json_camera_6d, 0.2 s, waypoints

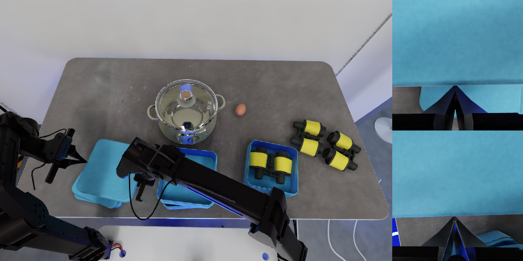R -172 144 663, -45 32 83, 26 -85 46, 0. L -378 103 681, 48 38 79, -23 92 -31, 0. Camera 795, 2 -46 -89
{"right": {"position": [-0.172, 0.144, 0.663], "rotation": [-0.854, -0.423, -0.302, 0.257, -0.849, 0.462], "gripper": 0.000}, "left": {"position": [-0.378, 0.103, 0.681], "rotation": [0.847, 0.028, -0.530, -0.226, 0.923, -0.312], "gripper": 0.000}}

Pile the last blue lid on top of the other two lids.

{"right": {"position": [-0.208, 0.144, 0.671], "rotation": [-0.831, -0.430, -0.353, 0.255, -0.859, 0.444], "gripper": 0.000}, "left": {"position": [-0.388, 0.114, 0.686], "rotation": [0.820, -0.011, -0.572, -0.216, 0.920, -0.327], "gripper": 0.000}}
